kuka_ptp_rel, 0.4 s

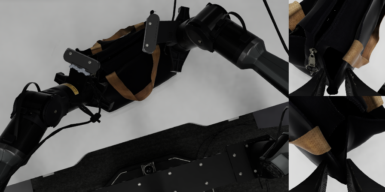R joints 29 95 -73 0 54 -40, 331 -125 175, 24 16 -96, 90 -40 16, 20. L joints -34 85 -58 -15 39 18, 280 69 176, 28 -42 -86, -71 -70 12, 23. Camera 105 4 868, 17 -5 -98, -27 -96 0

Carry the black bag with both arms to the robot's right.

R: PTP_REL {A1 0.36, A2 -1.18, A3 -4.20, A4 -0.45, A5 5.15, A6 0.50}
R: GRIP(0.0)
L: PTP_REL {A1 -0.25, A2 -1.29, A3 -4.41, A4 1.70, A5 5.51, A6 -2.41}
L: GRIP(0.0)
